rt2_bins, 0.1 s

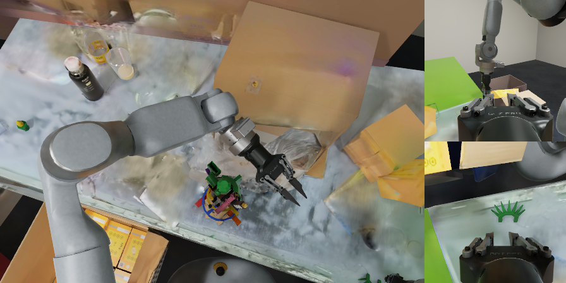R 78 -497 79, 10 -7 -99, 52 86 -1, 28. L 289 -183 351, -69 -67 -26, -69 72 -3, 25. Camera 151 36 1158, 34 -1 -94, -4 -100 0

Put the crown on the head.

0 128 128 128 128 128 128 181 128 127 127 127 128 126 196
